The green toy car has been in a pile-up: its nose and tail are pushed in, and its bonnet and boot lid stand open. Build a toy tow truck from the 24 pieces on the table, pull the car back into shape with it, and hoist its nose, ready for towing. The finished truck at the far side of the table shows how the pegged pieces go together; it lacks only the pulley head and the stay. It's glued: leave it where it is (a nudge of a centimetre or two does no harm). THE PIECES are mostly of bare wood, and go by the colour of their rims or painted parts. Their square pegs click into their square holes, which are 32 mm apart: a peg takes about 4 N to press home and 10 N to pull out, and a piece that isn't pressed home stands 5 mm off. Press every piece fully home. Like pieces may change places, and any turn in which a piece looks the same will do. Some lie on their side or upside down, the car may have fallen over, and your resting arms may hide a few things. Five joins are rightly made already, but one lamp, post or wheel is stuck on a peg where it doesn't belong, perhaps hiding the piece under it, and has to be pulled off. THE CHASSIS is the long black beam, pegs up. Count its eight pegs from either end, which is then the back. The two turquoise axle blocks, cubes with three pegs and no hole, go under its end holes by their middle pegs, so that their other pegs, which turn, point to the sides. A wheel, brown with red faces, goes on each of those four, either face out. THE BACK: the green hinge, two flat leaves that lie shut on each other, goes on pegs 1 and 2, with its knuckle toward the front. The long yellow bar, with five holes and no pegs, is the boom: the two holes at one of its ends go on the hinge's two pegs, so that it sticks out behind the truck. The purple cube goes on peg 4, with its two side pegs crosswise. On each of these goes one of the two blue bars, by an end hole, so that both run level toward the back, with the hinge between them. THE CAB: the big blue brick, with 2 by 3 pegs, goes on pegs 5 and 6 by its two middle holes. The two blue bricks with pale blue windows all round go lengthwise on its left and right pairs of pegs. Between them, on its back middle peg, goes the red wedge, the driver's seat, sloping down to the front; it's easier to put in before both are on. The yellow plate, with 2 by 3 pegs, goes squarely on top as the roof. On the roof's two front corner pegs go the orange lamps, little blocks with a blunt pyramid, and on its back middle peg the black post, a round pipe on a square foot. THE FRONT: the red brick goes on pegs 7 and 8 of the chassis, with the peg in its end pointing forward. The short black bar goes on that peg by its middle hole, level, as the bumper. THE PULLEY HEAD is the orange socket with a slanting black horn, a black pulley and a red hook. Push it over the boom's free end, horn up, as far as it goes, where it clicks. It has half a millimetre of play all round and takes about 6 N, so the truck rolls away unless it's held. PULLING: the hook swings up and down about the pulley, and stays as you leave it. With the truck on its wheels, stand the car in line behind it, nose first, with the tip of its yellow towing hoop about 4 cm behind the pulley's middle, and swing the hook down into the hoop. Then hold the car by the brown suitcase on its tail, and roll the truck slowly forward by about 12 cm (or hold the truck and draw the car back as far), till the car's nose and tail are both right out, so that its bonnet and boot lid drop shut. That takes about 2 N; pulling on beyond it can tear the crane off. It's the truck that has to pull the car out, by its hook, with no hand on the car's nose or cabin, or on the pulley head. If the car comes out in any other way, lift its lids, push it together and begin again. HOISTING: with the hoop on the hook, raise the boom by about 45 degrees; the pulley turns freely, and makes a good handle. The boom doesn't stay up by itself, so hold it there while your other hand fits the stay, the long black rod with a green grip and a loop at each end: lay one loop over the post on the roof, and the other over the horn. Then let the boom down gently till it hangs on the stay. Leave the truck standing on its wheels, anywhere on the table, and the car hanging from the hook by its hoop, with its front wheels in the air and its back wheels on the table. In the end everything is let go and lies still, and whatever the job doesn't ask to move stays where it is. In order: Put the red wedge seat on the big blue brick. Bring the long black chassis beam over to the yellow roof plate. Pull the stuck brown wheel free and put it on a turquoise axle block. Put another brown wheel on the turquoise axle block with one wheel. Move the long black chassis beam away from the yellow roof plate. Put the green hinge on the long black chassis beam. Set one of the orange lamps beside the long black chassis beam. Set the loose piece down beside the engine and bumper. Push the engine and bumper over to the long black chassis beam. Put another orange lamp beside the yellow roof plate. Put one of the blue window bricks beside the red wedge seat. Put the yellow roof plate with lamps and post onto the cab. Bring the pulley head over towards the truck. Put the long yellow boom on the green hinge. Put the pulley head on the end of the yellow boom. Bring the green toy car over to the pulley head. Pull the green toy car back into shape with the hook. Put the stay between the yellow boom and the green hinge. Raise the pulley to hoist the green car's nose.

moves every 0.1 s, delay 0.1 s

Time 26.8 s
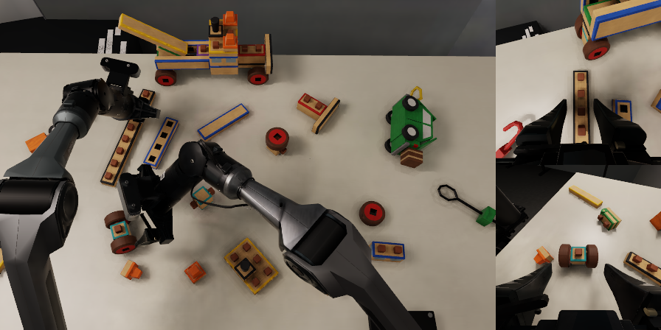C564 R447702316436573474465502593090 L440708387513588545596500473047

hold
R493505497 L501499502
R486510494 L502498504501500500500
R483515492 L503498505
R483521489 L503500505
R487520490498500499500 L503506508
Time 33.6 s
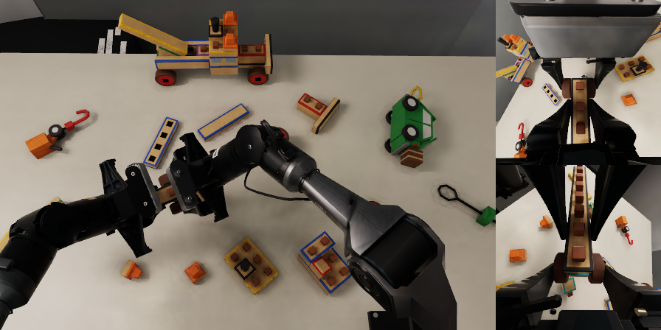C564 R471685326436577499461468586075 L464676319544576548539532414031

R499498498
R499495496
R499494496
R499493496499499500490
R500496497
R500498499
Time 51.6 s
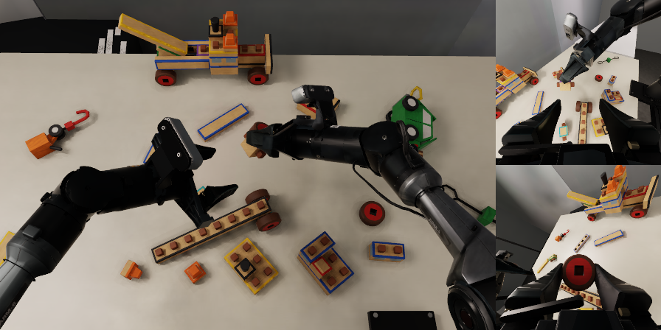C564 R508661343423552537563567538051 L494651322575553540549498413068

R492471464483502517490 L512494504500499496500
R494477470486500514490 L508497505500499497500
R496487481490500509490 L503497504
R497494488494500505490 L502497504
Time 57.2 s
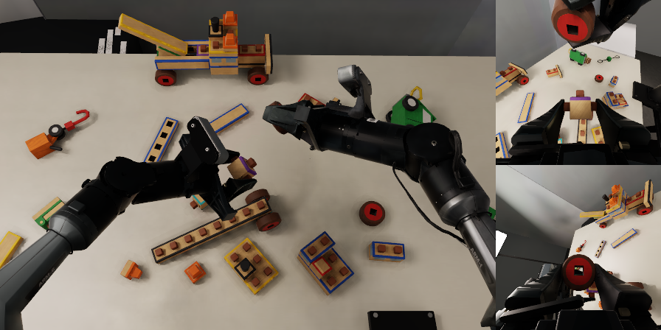C564 R514640340417536543548585521051 L503663327575555536547493412054

hold
hold
L490507506499497502490
L480515513498495505490
L464527521497491508490
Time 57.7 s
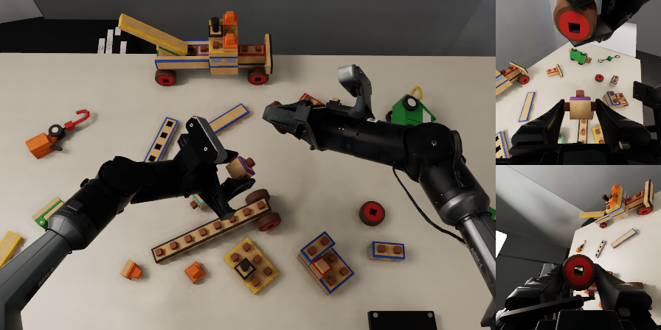C564 R514640340417536543548585521051 L501664328574556536548493413054

L453537526496489511490
L442544527495487513490
L435546526494486514490
L430546521494486514490
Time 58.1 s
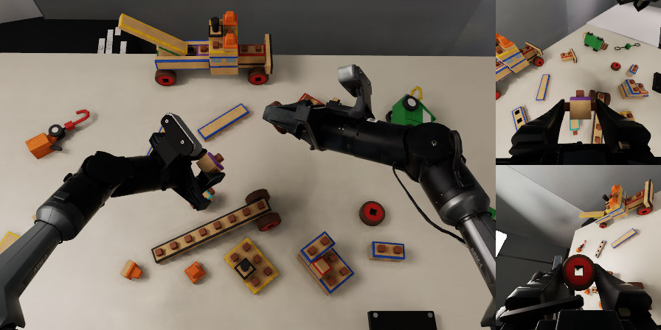C564 R514640340417536543548585521051 L486675335563566541558494419053

L427546518493485514490
L425545512493485513490
L425545507492486513490
L428544501492487512490
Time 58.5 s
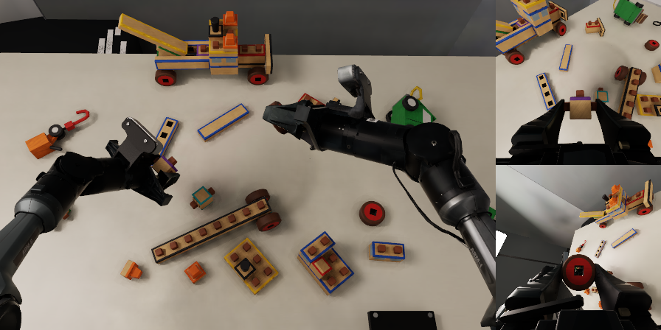C564 R514640340417536543548585521051 L461689340546578543571497430053

L432542496492488512490
L445540494494491509490
L457539494495493507490
L475535497498497505490
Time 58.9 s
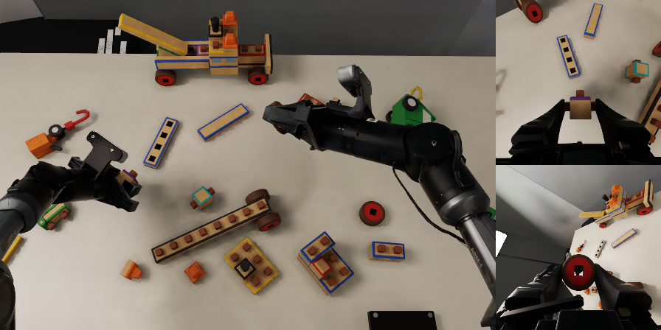C564 R514640340417536543548585521051 L441703338532586540580498440053

L488530500500498503490
L495518502
L498509502
L498504502
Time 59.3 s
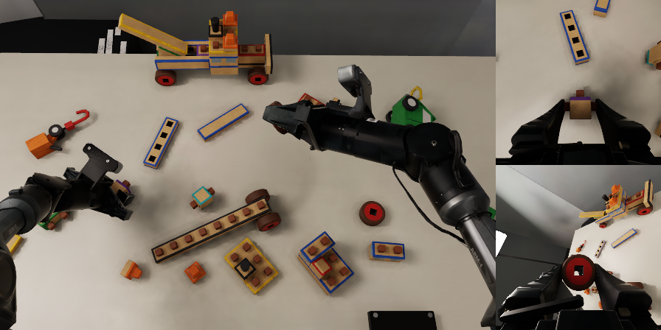C564 R514640340417536543548585521051 L436711337529587539581499441053

L498503502
L498503501
L498503501
L499502501
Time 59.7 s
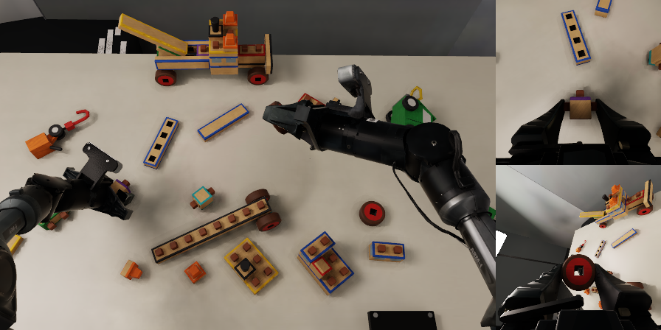C564 R514640340417536543548585521051 L436711337529587540582500442053

L499502500
hold
hold
hold
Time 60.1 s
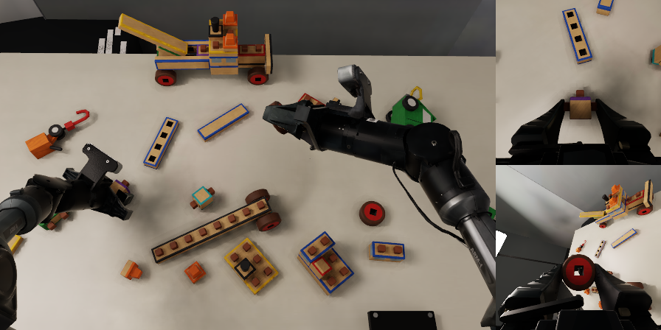C564 R514640340417536543548585521051 L436712337528587540582500443054

hold
L501500500500500500515
L500500500500500500515
L499487495499501500510
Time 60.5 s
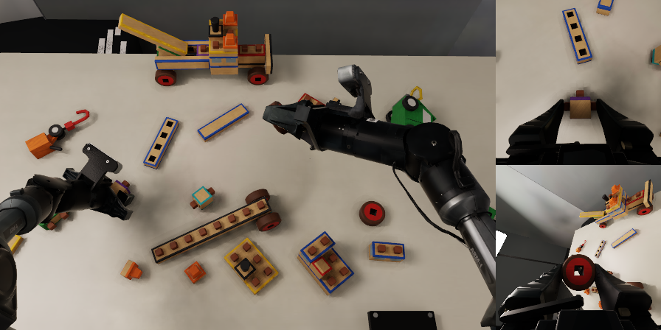C564 R514640340417536543548585521051 L436712337528587540582500443062

L497474490
L519461492496507498500
L542454497492514497500
L563456497486517501500
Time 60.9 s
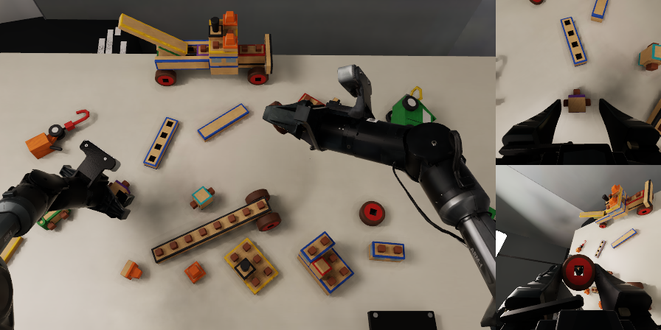C564 R514640340417536543548585521051 L438704336530588538579499439067

L574460492482518506500
L575473486481513515479
L571486482482509521479
L558500484488504523490
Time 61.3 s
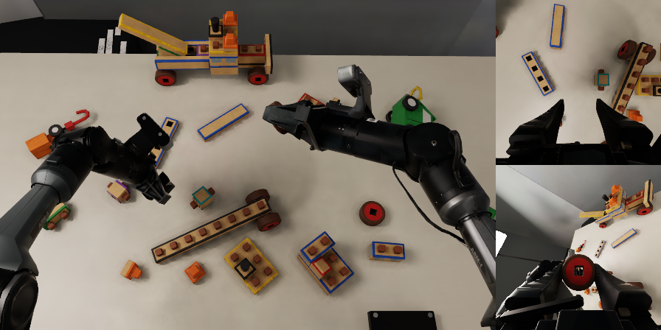C564 R514640340417536543548585521051 L465692335529594516565492425052

L547508487494500523500
L526517494498498516500
L510523500500498509500
L499517503500498504500
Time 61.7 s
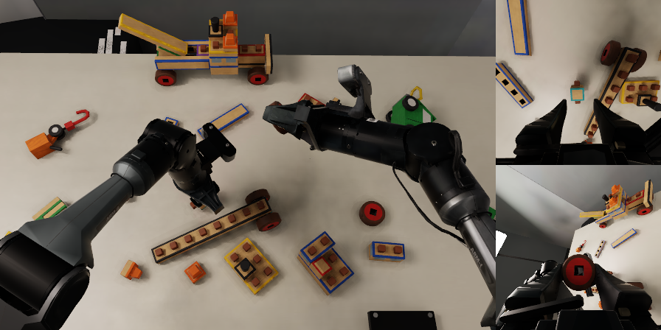C564 R514640340417536543548585521051 L481696330509599506563499423047

L497508505
L497501504
L497499504
L497499504
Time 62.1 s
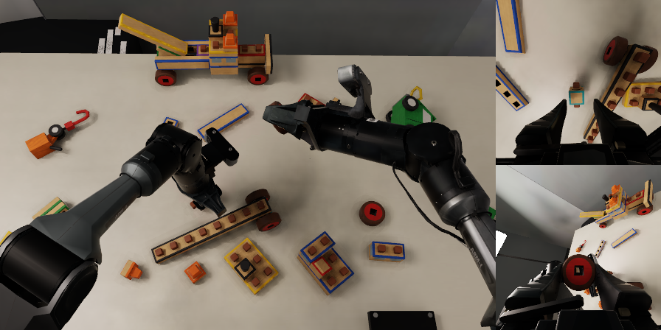C564 R514640340417536543548585521051 L481699330508600505564499423047

L497499503
L498499502
hold
hold
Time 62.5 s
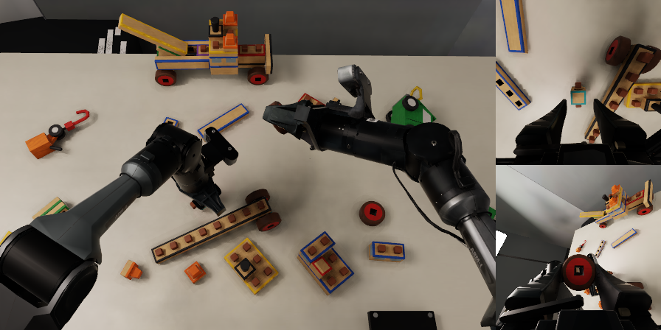C564 R514640340417536543548585521051 L481699331507600506564500423047

hold
L500508502
L500518503
L500523503
L500525502
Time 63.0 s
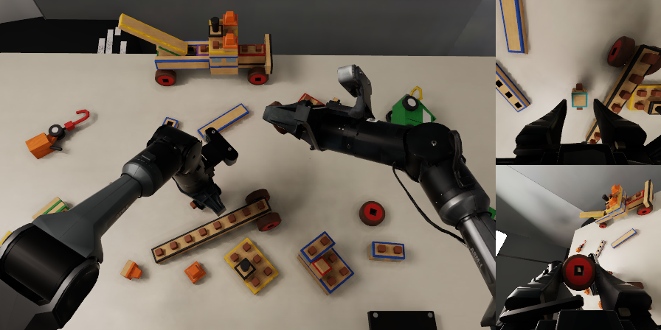C564 R514640340417536543548585521051 L481702332507600507565501424047

L501518501
L501512501
L501507500
L501504500
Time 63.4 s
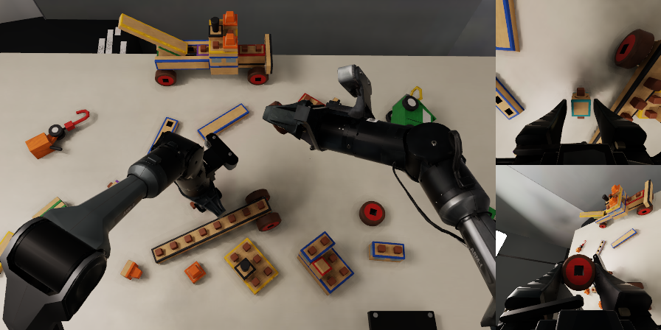C564 R514640340417536543548585521051 L481707332507600507565501424047

L500503499500501500471
L500502499500501500471
L500502499500501500485
L501502499500501500488
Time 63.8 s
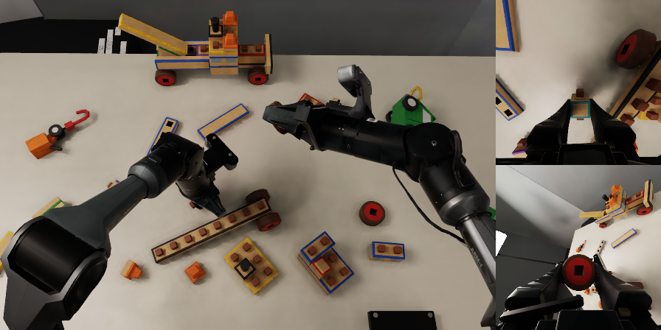C564 R514640340417536543548585521051 L481708332507599507565501424031

L500502499500501500488
L500502499500500500488
L500502499
L500502499
hold
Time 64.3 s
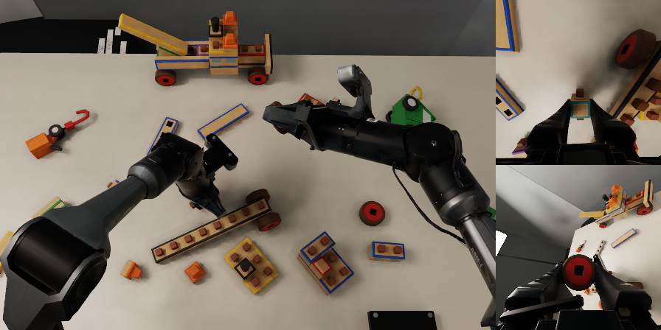C564 R514640340417536543548585521051 L481708332507599508565501424031

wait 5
L502488498498498498490
L504475496497496497490
R501499496506498495490 L513466489493486490490
R501499492511497489490 L522460484490477483490
R502496487520495481490 L530457480486469476490
R503492483527493475490 L535457479484466473490
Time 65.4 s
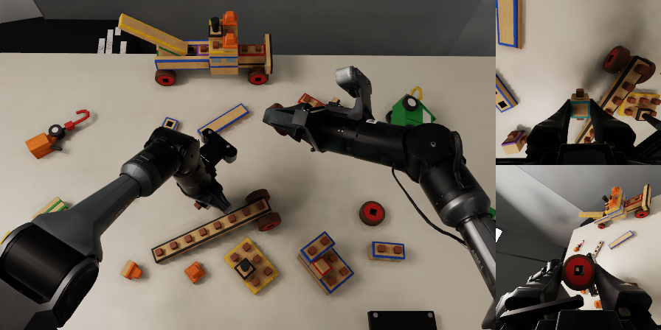C564 R514640339419539544553580527051 L485700329517599503575489435031

R506488482533492471490 L536454480481466472490
R509485483536492469490 L536452480479467472490
R512480485538492469490 L535450480477468472490
R513477486539493470490 L534447481475469472490
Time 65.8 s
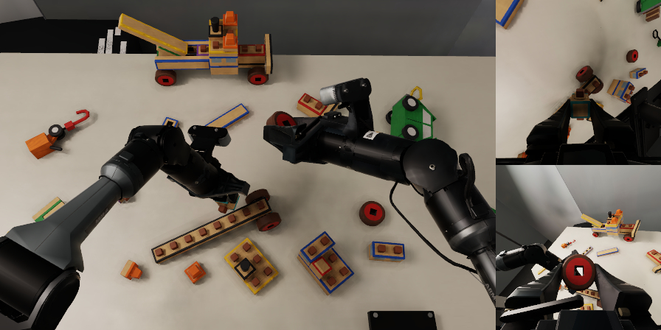C564 R515637333428546551569545557051 L496688325545589498585456472031

R515475488540494470490 L533444484474471471490
R517475490540496471490 L531441486473473470490
R521479493540498470490 L527443489474476470490
R523482496539500470490 L524446490474478471490
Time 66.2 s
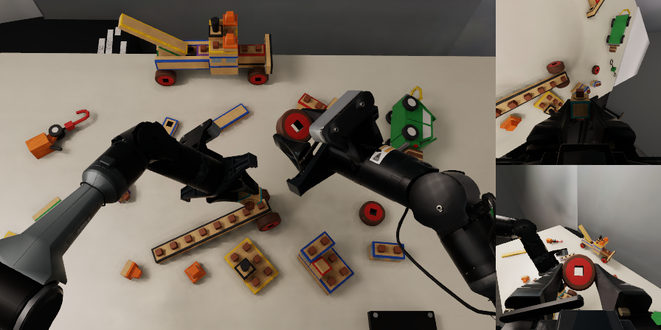C564 R519628328437542566570492571051 L506673321571570497570430516031

R521490498540502471490 L518460494477482474490
R519497498541502473490 L514472498480484477490
R504520491537496479490 L509484502485487482490
R491539482531489485490 L506490505489488485490
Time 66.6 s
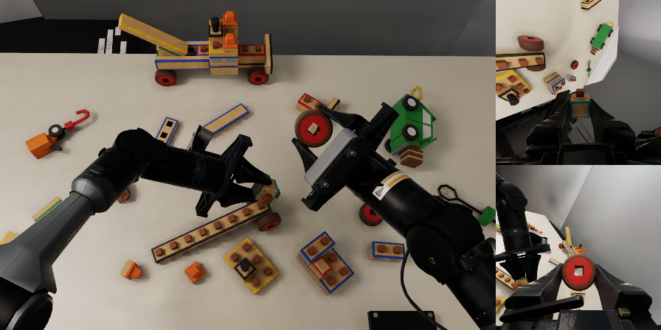C564 R525627327448528581558442557051 L511665320587550499544424548031

R478550468521481491490 L504490504495492490490
R470551457513475496490 L503489502499497493490
R469543452506474500490 L502488501501499495490
R473537453502476502490 L502488500502501496490
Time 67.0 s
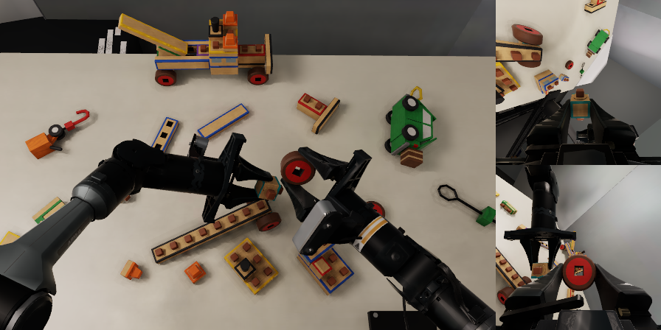C564 R519645318436517575539423551051 L512665321590543504533425557031

R482528475500484502490 L501489500501501497490
R487524495499491502490 L501488500501501497490
R493515503499496501490 L502489499501501497490
R499508503 L502490498
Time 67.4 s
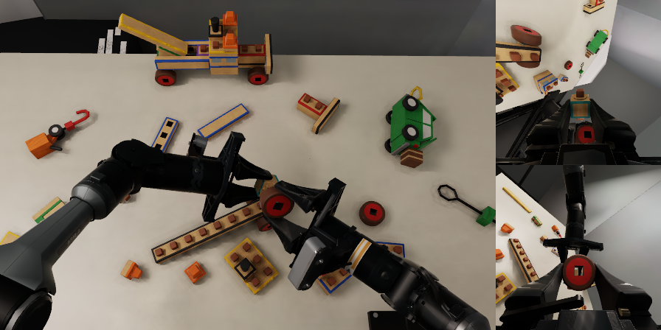C564 R512654310423516562530423556051 L512665322591542505532425557031

R502503501 L502492498
R502503500 L501495498
R502503500 L500498499
R502503499
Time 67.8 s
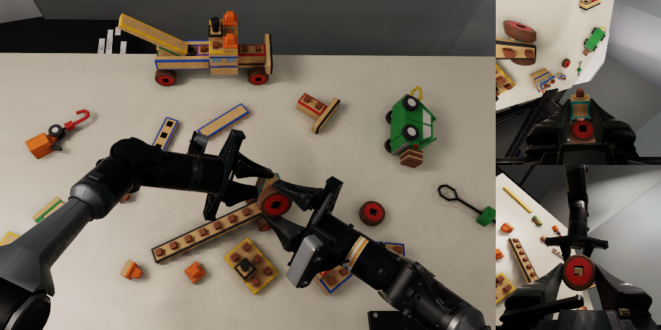C564 R512654310423515562530423556051 L512663321592540504531424556031

R502503499
R501502499
hold
hold
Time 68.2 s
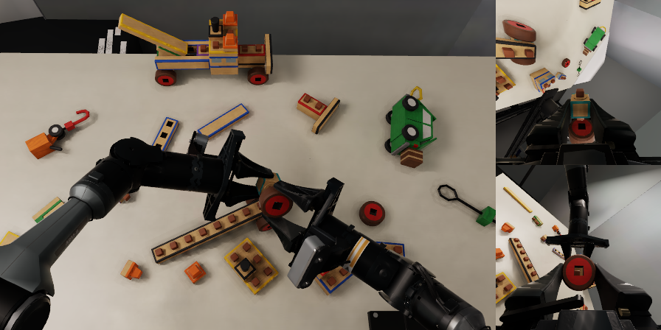C564 R513655310423515562530423556051 L512663321592540504531424556031

hold
R500501500498501503490
R500502500497501506490
R499502500497502508490
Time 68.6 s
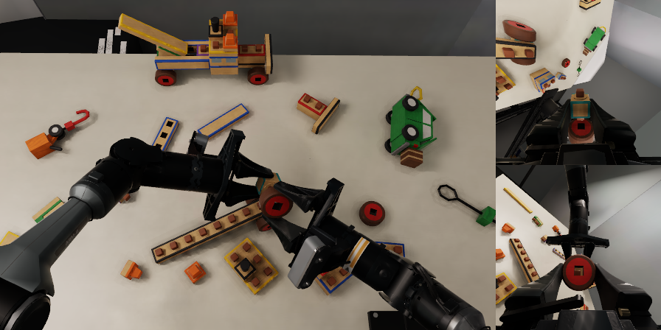C564 R513655310423515562531424557051 L512663321592540504531424556031

R499501501497503509490
R499501504498502506490
R498502506500501503490
R497503507
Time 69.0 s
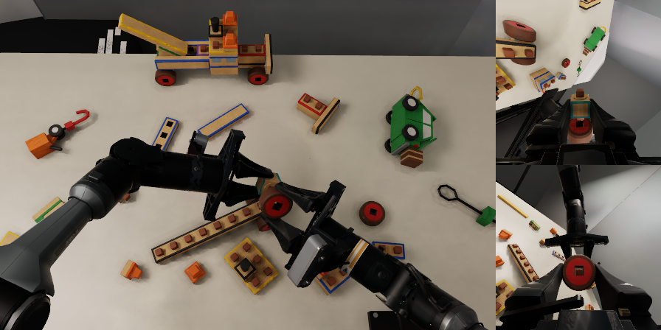C564 R512656311423511563538428559051 L512663321592540504531424556031

R498504509
R500501508
R500498505
R500496503
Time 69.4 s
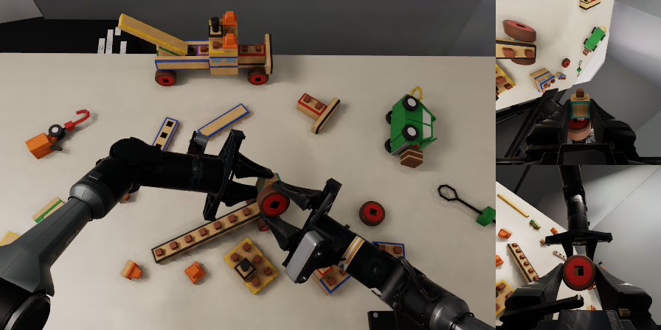C564 R512659312423512563538429560051 L512663321592540504531424556031

R499496503
R499496503
R500496503
R500496502
R500496502
R500497502
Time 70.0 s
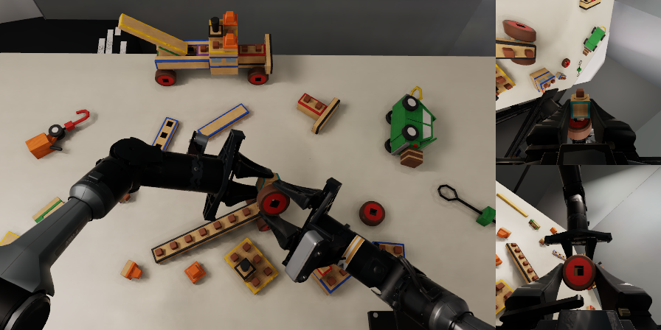C564 R512658313423511563538429559051 L512663321592540504531424556031

R500498501
hold
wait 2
R500500500500499498490
R500500500501498496490
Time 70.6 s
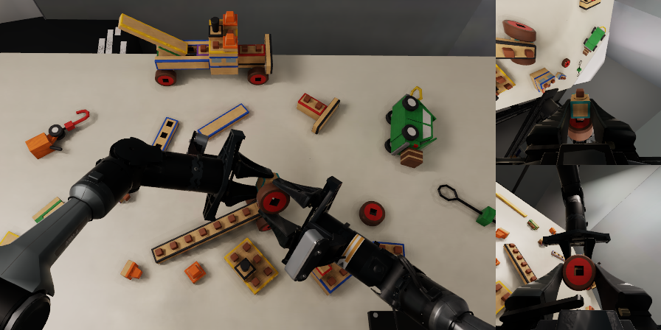C564 R512658313423511563538428558051 L512662321592540504531424556031

R499501500501497494490
R499502499501496492490
R500502499500498494490
R500502498500499496490
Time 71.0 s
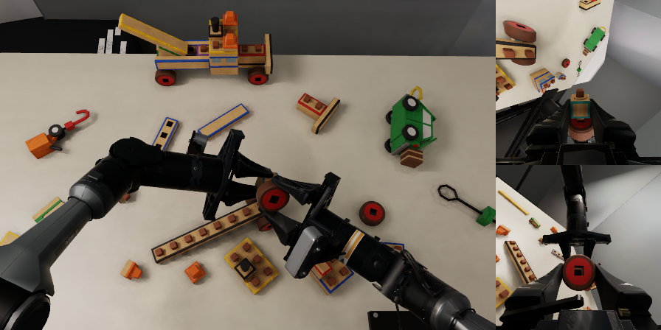C564 R511657314422513561533426558051 L512662321592540504531424557031

R501501499
hold
hold
hold
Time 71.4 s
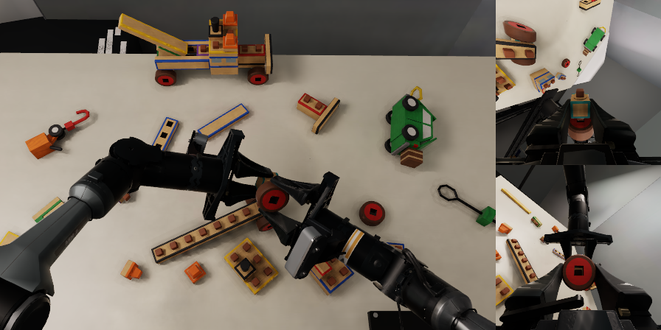C564 R511657314422515561532425558051 L512662321592540504531424557031

hold
hold
hold
hold
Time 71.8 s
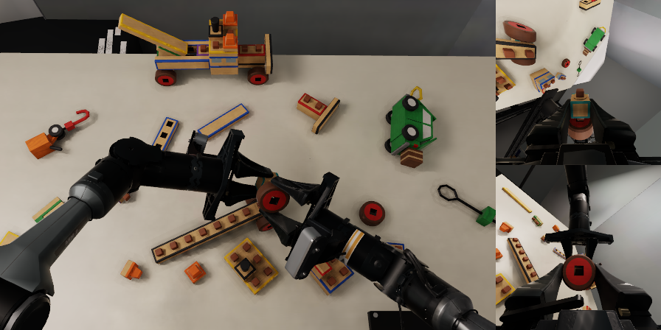C564 R512658313422516561531425559051 L512662321592540504531424557031

R500499499500501503490
R500499499499503506490
R500499499500502505490
R500502498500501503490
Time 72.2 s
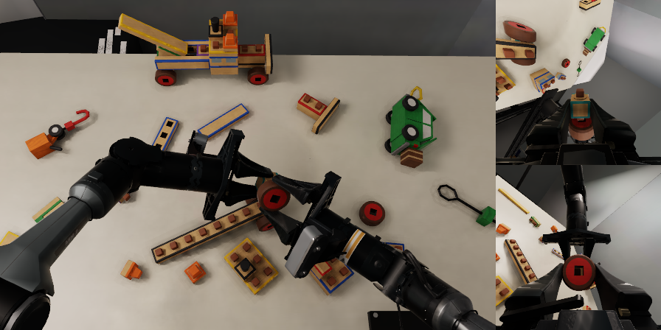C564 R512657314423513562534426558051 L512662321592540504531424557031

R499504498
R499505498
R500505498
R500506498
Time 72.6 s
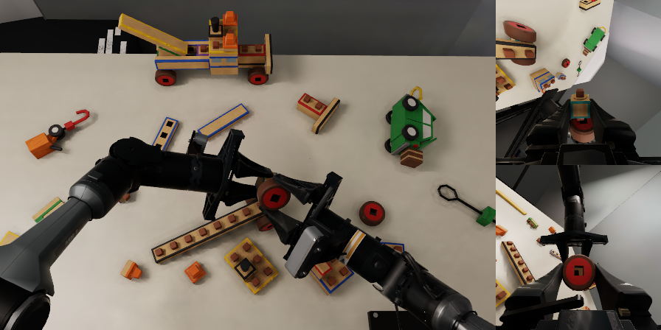C564 R512656314423512563536426557051 L512662321592540504531424557031

R500505498
R499503499
hold
hold
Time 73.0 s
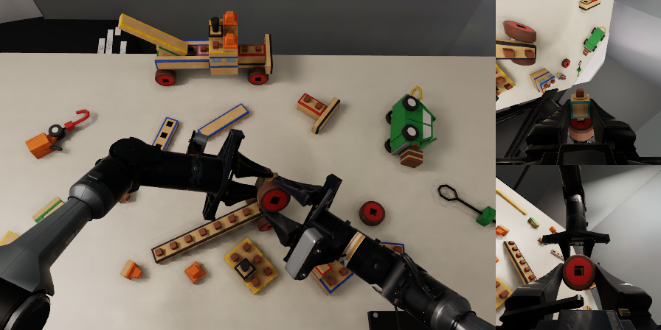C564 R512657313423512563536426558051 L512662321592540504531424557031

hold
hold
R500501500500498498490
R499502500499497495490
R498501500499497495490
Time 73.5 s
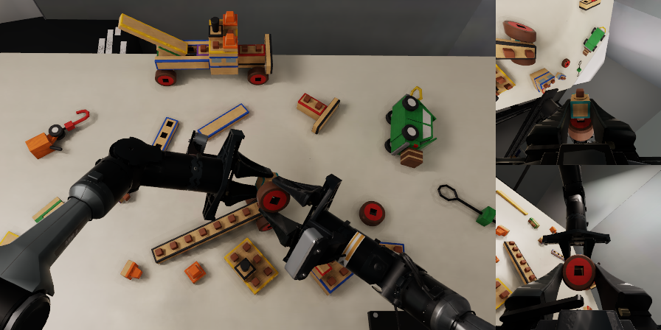C564 R512658313423513562535427558051 L512662321592540504531424557031

R499499501500498497490
R501497502
R502496503
R501496503
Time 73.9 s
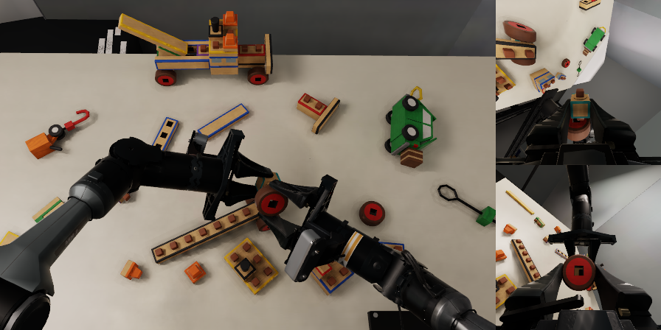C564 R511659312421516560530426560051 L512662321592540504531424557031

R501496502
R500496502
R500497501
R500498501
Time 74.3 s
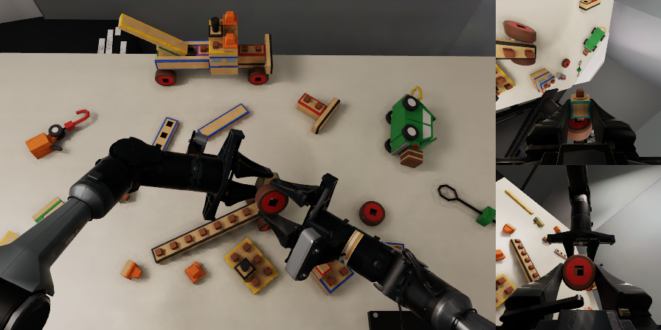C564 R511658313421516560531426560051 L512662321592540504531424557031

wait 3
R502500501501501499490
R504499501
R504499501
R502500501
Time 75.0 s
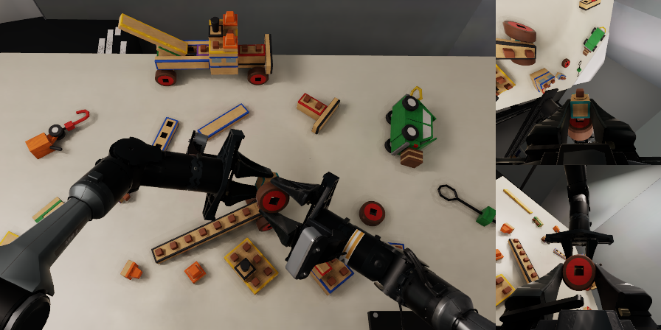C564 R512658313422515561531425559051 L512662321592540504531424557031

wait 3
R500502501500500499490
R500503502
R500503503
R499504503
